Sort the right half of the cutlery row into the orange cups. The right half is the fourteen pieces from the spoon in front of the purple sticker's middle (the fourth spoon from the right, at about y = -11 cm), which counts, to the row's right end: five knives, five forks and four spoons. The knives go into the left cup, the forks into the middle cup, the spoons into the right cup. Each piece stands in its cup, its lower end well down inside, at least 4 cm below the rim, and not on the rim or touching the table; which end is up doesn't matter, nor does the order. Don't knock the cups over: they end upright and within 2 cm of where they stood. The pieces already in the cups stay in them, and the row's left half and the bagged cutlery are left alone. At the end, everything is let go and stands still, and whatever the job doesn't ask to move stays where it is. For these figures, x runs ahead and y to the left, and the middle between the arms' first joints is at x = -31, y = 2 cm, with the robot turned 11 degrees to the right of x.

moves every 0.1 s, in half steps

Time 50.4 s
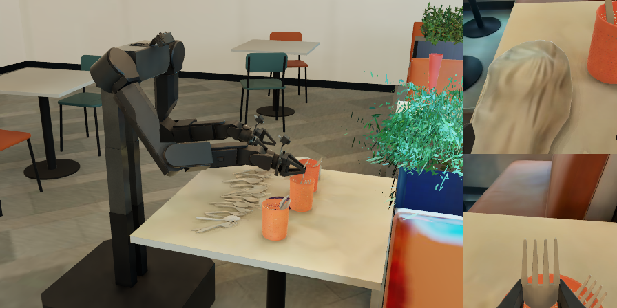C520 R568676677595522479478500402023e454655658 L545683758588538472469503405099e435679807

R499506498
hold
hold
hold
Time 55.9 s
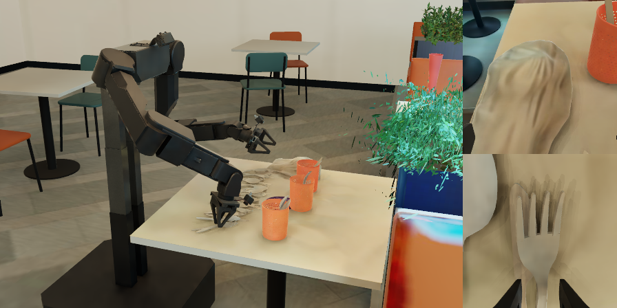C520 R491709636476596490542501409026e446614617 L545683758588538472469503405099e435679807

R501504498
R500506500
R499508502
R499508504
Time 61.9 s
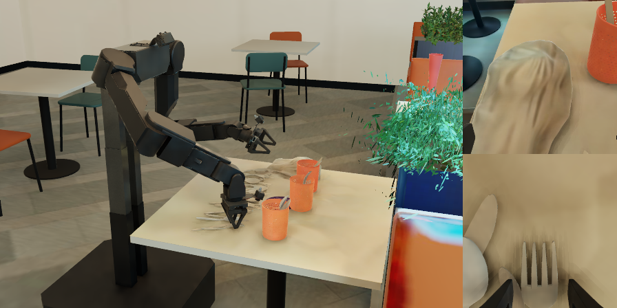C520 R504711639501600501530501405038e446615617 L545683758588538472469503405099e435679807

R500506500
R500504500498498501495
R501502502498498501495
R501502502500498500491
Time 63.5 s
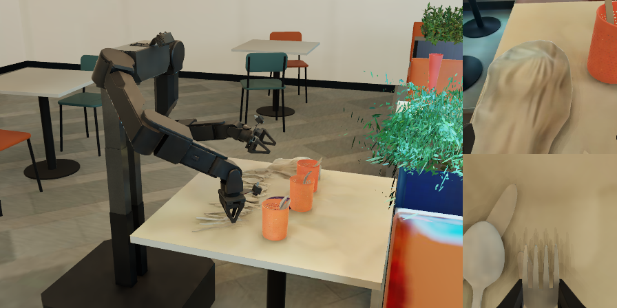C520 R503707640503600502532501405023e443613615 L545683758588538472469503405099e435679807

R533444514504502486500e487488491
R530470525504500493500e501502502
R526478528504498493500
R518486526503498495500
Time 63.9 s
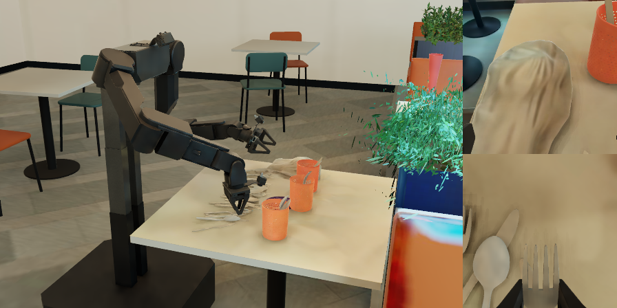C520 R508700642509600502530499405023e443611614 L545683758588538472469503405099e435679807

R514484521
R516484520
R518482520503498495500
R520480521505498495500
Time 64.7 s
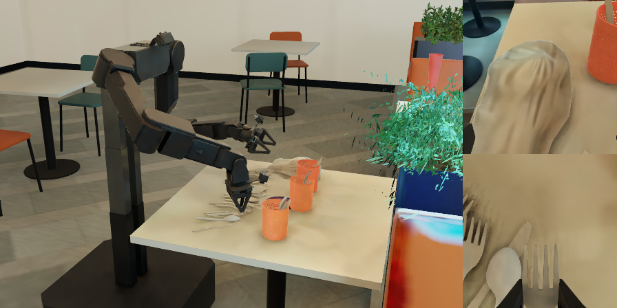C520 R510699645511599503530499405023e444612615 L545683758588538472469503405099e435679807

R511484509
R506490507
R503494503
R502496499
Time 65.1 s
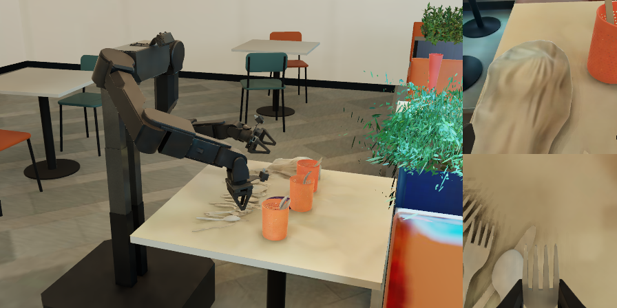C520 R511698646511599504531500405023e444612615 L545683758588538472469503405099e435679807

R502496499
R502496499
R501498498
hold
R501498498
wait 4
R514484506501504489500
R530470512501506481500
R545448527503508472500
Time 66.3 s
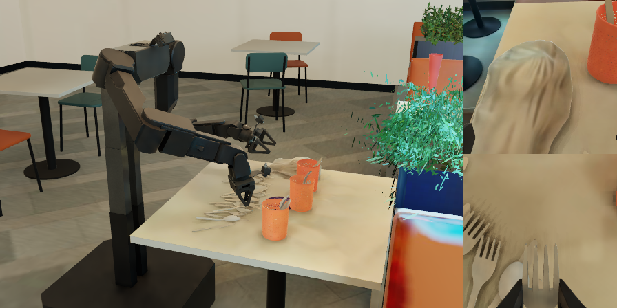C520 R515694648521598504526498404023e444611615 L545683758588538472469503405099e435679807

R556436528502512464500
R562428537503512460500
R563426540503512458500
R562428545503512458500
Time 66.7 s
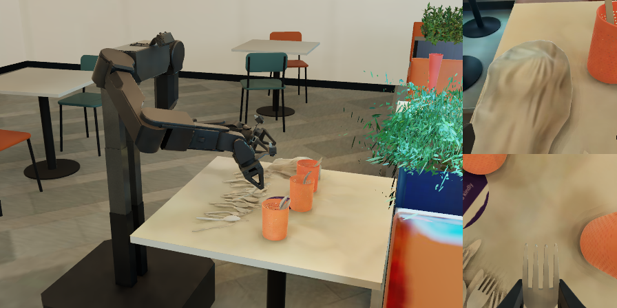C520 R529679651549587499512492401023e444612615 L545683758588538472469503405099e435679807

R562432557503510460500e518532520
R562434559504508462500e523538525
R558444559508510462500
R560446550504512462500
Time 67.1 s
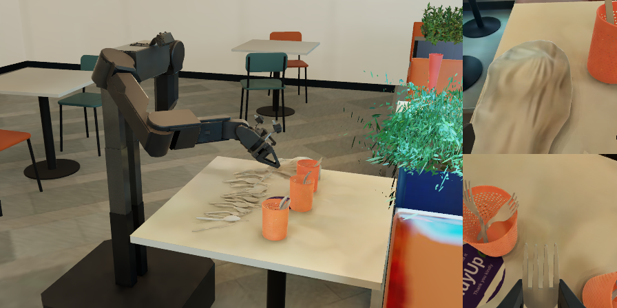C520 R544663659574567493499491400023e449616620 L545683758588538472469503405099e435679807

R562442549504512462500
R563450555504512463500
R566460550504514463500
R566484544504512470500
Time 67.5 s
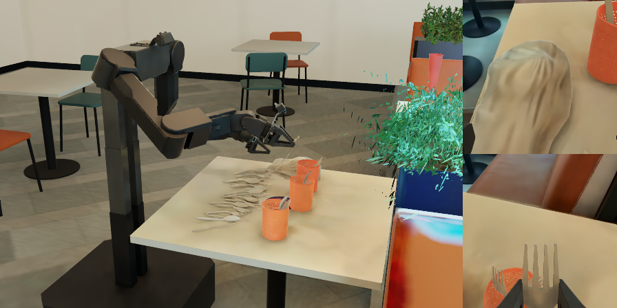C520 R558648669590542488489495401023e458622629 L545683758588538472469503405099e435679807

R565502534503514474500
R558522523502514477500e530560569
R550538523503512481500e524562570
R531572514504510493500
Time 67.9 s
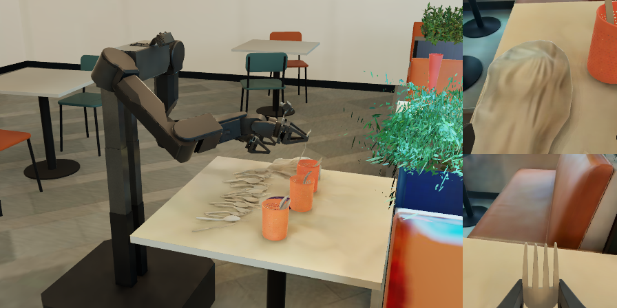C520 R569647676596523482481500402023e464631641 L545683758588538472469503405099e435679807

R521586509501506502500
R503588497499506504500
R492588494500504506500
R487586497502502506500
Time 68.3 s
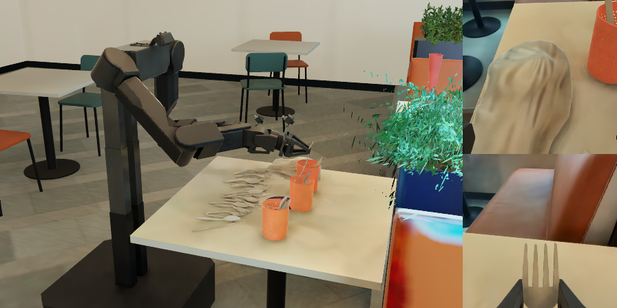C520 R571659676596522480480500402023e464637647 L545683758588538472469503405099e435679807

R489580499502502506500
R490576503502502506500
R490572503502502506500
R488566501502502506500
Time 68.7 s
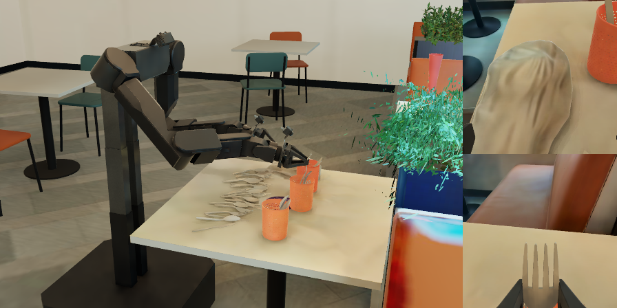C520 R570668676596522480480500402023e463641649 L545683758588538472469503405099e435679807

R488558501502502506500e486532518
R490548503502502506500e488526518
R493542504
R495530504
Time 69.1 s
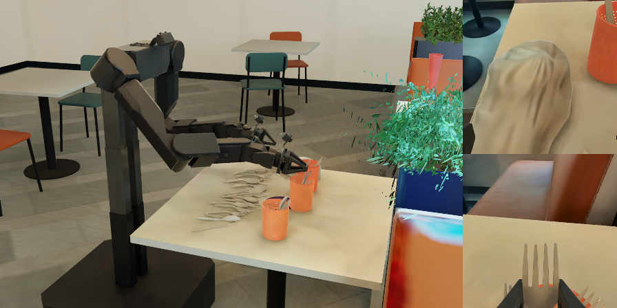C520 R570674676595523480479500402023e461645651 L545683758588538472469503405099e435679807

R494524500
R492522502
R492520502
R492522502
R492522502
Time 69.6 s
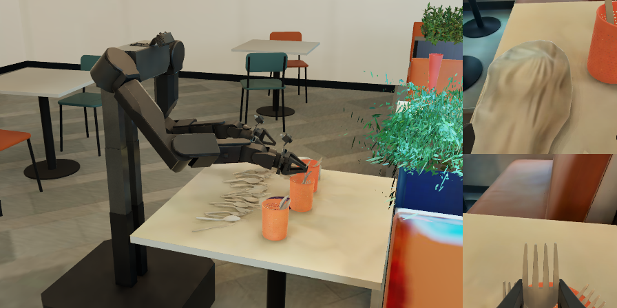C520 R569675676595523479479500402023e461645651 L545683758588538472469503405099e435679807

R494516502
R499508502
hold
hold
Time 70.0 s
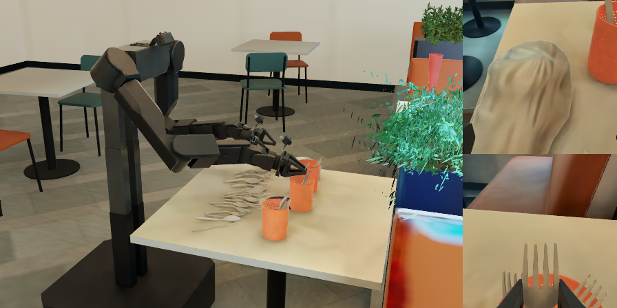C520 R569677676595524479479500402023e461646652 L545683758588538472469503405099e435679807

hold
hold
hold
R499496498500500500514
R500492500500500500510
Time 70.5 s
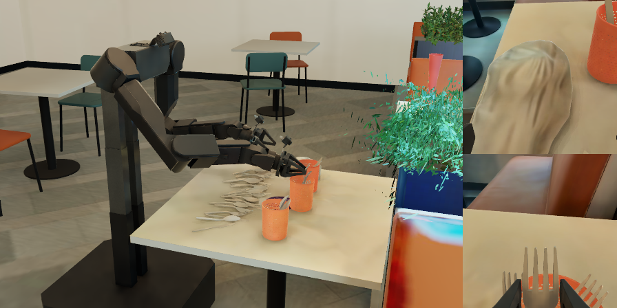C520 R569677676595524479479500402029e460646651 L545683758588538472469503405099e435679807

R478478502501498504509
R456466506500496506500
R436448510496488516510
R424452509497484532509
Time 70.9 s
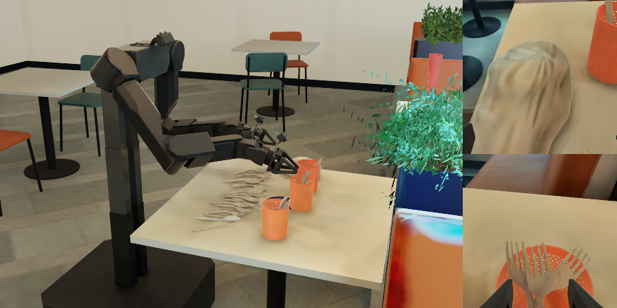C520 R558677677590540481480498402040e457643645 L545683758588538472469503405099e435679807

R423444499495480533508
R426434489495478528500
R424470467495480533500e461442420
R421504454496480538500e450452427
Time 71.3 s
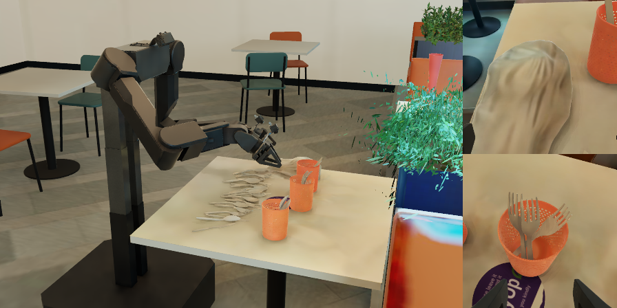C520 R545670676580560491494492400045e453632631 L545683758588538472469503405099e435679807

R428516441496484538495
R432514434494486539495
R437510432494486537491
R436514435494484537494
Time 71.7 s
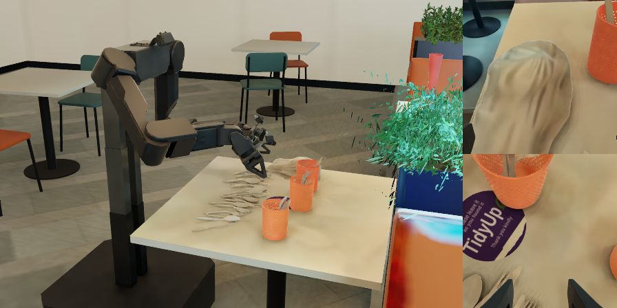C520 R529678665555584499511492401036e444623620 L545683758588538472469503405099e435679807

R431522432492486540494
R434522427492488540500
R436522427495488541500
R438524418493490541500
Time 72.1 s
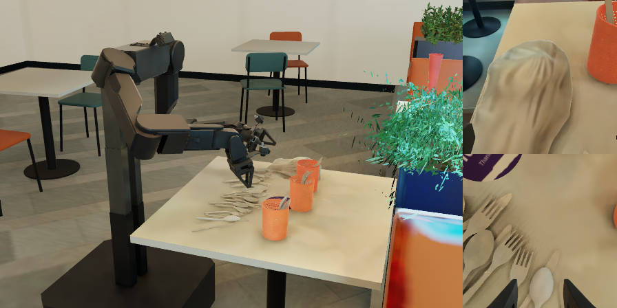C520 R514684656527596503528496404031e439616614 L545683758588538472469503405099e435679807

R439524417490492540500e476476482
R441524423492492538500e482480486
R438532428495496526500
R434536421494500516500
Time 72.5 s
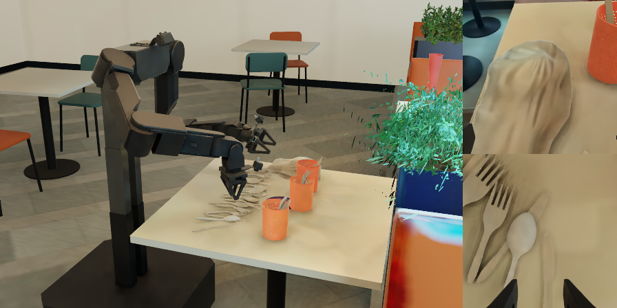C520 R503689645504600501537499407031e436613612 L545683758588538472469503405099e435679807

R434546427496504509500
R436558441497506505500
R451568472497502505500
R472564487497502505500
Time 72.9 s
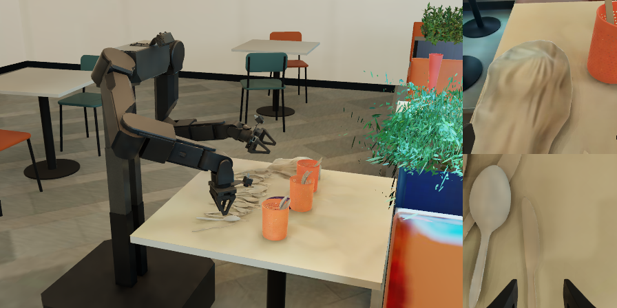C520 R494700637502600501535500406031e430615610 L545683758588538472469503405099e435679807

R492548502
R502542514
R504534522
R500528515
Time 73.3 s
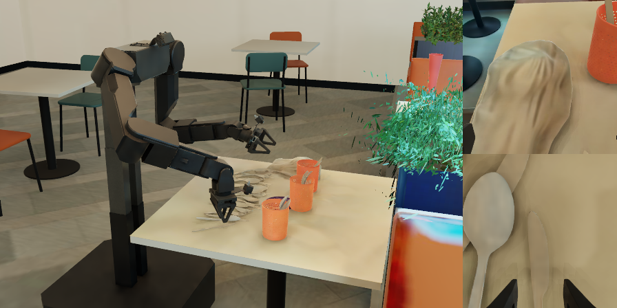C520 R495707640502600501535500406031e433619612 L545683758588538472469503405099e435679807

R497522505
R499518502
R496512501
R496508501
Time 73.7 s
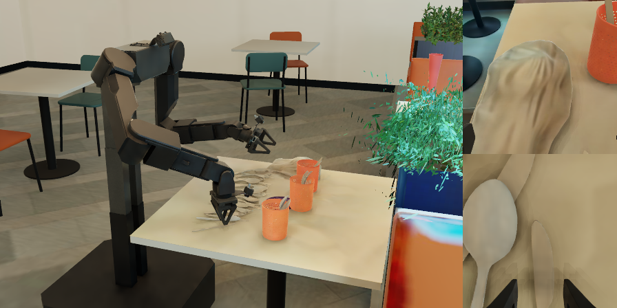C520 R495709641502600501534500406031e434620613 L545683758588538472469503405099e435679807

R496506499
R496504499
R496504499
R496504499
R496504501
hold
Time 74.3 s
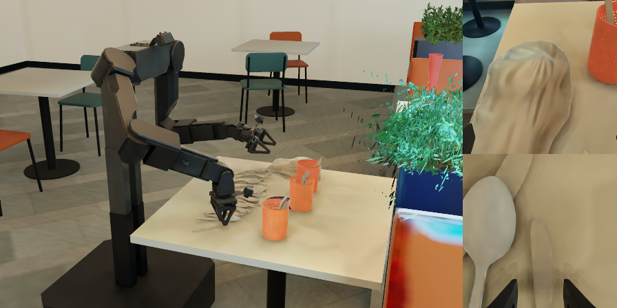C520 R495710640501600500535500406031e434620613 L545683758588538472469503405099e435679807

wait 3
R499500498500498500500
R497502497500496500500
R498504494498496501500
R497506490
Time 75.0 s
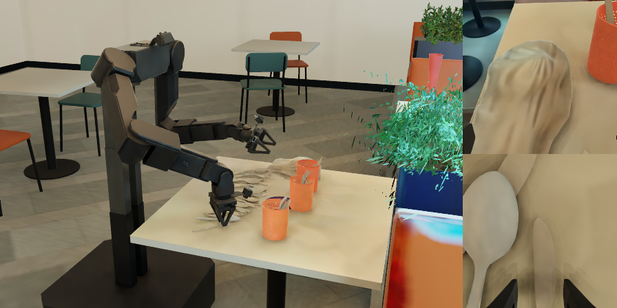C520 R494710640501600500537499407031e434620613 L545683758588538472469503405099e435679807

R500508492
R501510496
R499510498
R498510501
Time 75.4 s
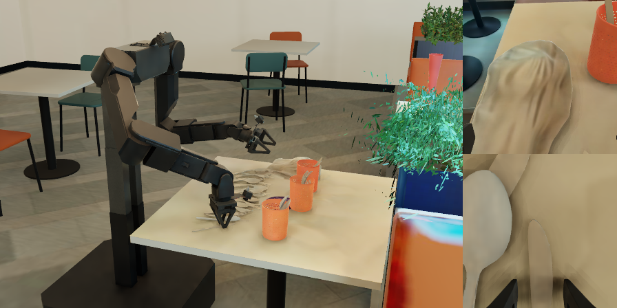C520 R495712640501600499537499407031e434621613 L545683758588538472469503405099e435679807

R499508498
R499508498
R499510498
R499510498
R499510498500500500495
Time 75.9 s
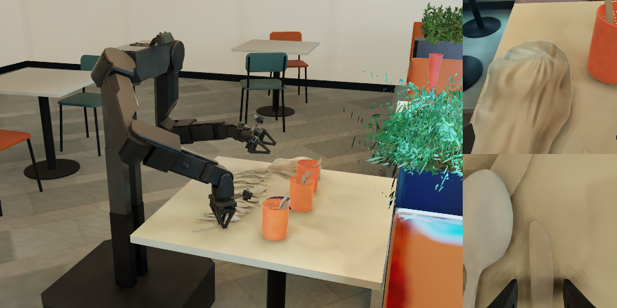C520 R495712640501600500537499407031e434621613 L545683758588538472469503405099e435679807

R499510498500500500495
R499510496500500500491
R501510496499502498491
R500510494498504499491
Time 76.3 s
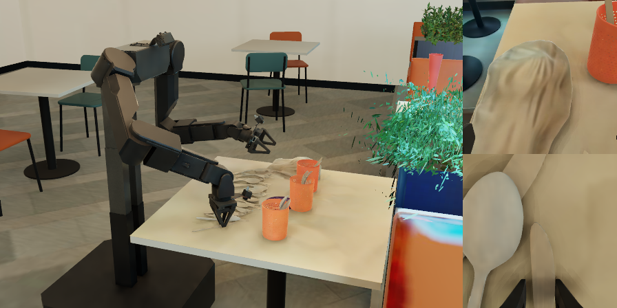C520 R494712641501600500539500408019e434621614 L545683758588538472469503405099e435679807

R497508490498504499491
R497508490498502499492
R498508486498502499493
R498508486498504499495
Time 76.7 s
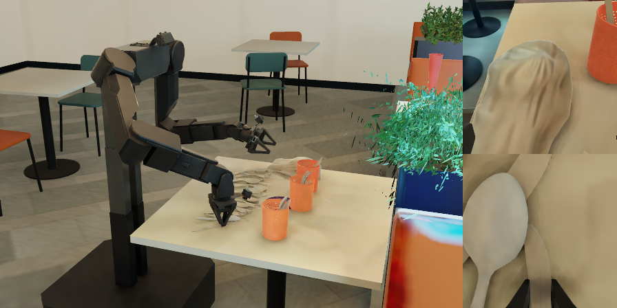C520 R494712642501600500539500408014e434621614 L545683758588538472469503405099e435679807

R500508485498504499495
R500500485499504498505
R500490485
R500456485501504489500
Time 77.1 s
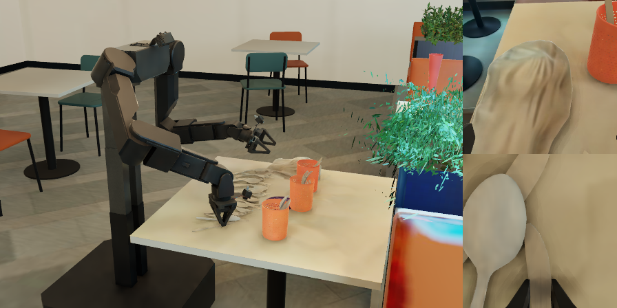C520 R494712641501600500538500408014e434621614 L545683758588538472469503405099e435679807

R501422489506502484500
R505428503506500486500
R523450516503500489500
R526472534504498493500
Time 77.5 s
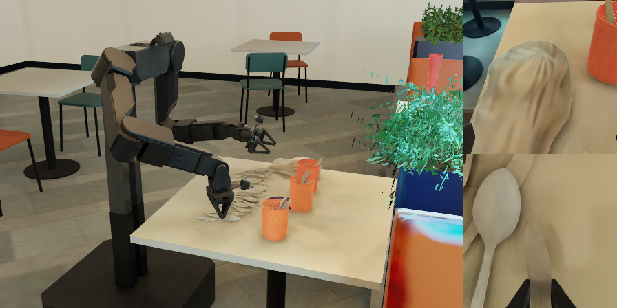C520 R494704641508600501536498407014e429617610 L545683758588538472469503405099e435679807

R524478535505498495500
R524476527505498495500
R520478519503498495500e501506502
R519478517503500495500e501506502
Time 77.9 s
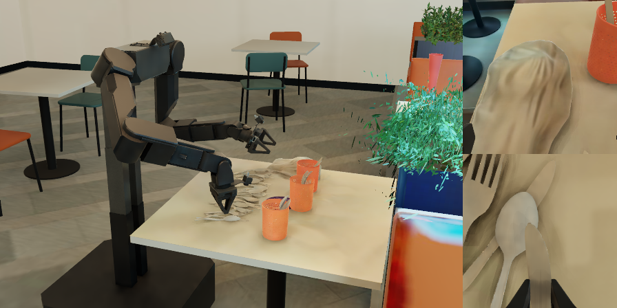C520 R497702644509600502537499407014e431618611 L545683758588538472469503405099e435679807

R520482521504500493500
R508492523
R506492521
R504492515
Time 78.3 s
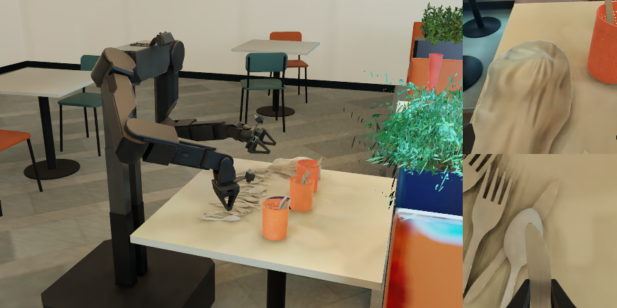C520 R499700647511599503536498407014e432619612 L545683758588538472469503405099e435679807

R503492512
R502492506
R502494506
R502492506
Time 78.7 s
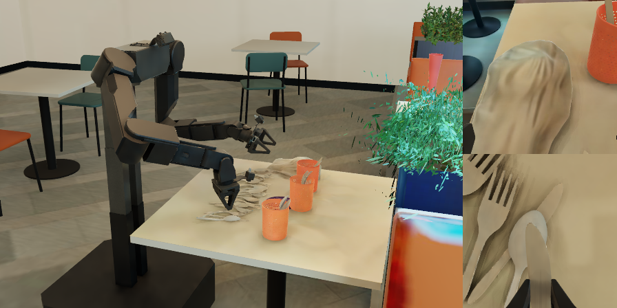C520 R500700648512599503537499407014e432619612 L545683758588538472469503405099e435679807

R503494503
R502496499
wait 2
R521484517502502491500
R542470532503504482500
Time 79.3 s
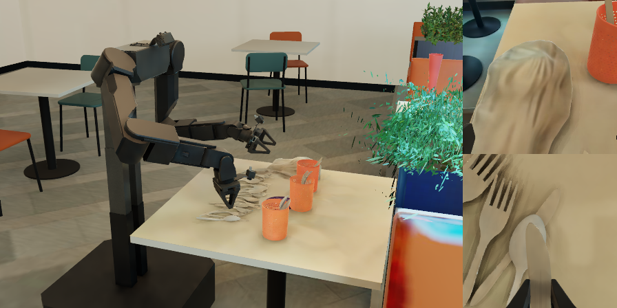C520 R502698649515599504534498406014e433619612 L545683758588538472469503405099e435679807

R568452566507504473500
R586442584507504467500
R595434596508504462500
R597430593508504462500
